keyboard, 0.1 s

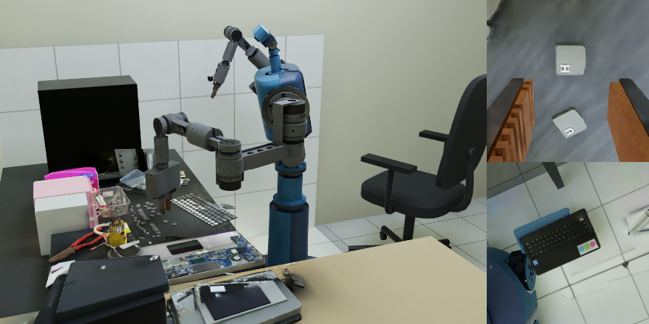R -139 560 2464, -36 93 -7, 5 9 99, 68. L -266 767 1643, 0 100 0, 51 0 86, 25. Base. Camera 819, 0 34 94, 100 0 0

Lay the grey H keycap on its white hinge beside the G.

L> f5 w1 x1
